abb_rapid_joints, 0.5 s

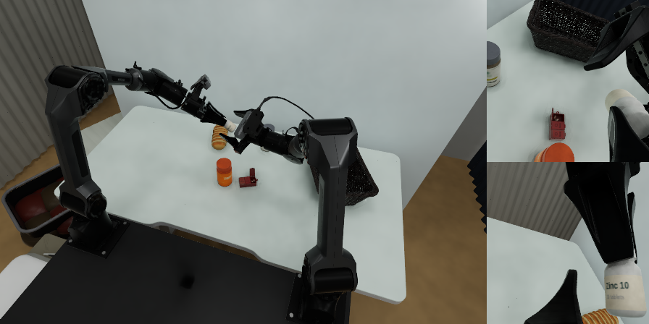R joints 21 121 -62 -59 -65 2, 381 52 267, 30 95 -10, 87 -23 43, 79. L joints -8 104 -70 -68 60 83, 377 79 284, 17 -85 -50, -84 -39 37, 22. Camera -296 -210 846, 67 22 -72, 31 -95 1
T_ROB_R: MoveAbsJ [20.8,121.5,-61.9,-59.4,-64.9,2.0], vmax, fine, tool0;
T_ROB_R: g_MoveTo 79.4;
T_ROB_L: MoveAbsJ [-7.7,104.0,-69.8,-67.5,59.6,83.0], vmax, fine, tool0;
T_ROB_L: g_MoveTo 22.1;

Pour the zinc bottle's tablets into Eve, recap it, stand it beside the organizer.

T_ROB_R: MoveAbsJ [15.8,117.4,-55.2,-62.7,-67.8,0.6], vmax, fine, tool0;
T_ROB_R: g_MoveTo 80.4;
T_ROB_L: MoveAbsJ [-7.3,104.0,-69.8,-68.0,59.6,82.7], vmax, fine, tool0;
T_ROB_L: g_MoveTo 0.0;
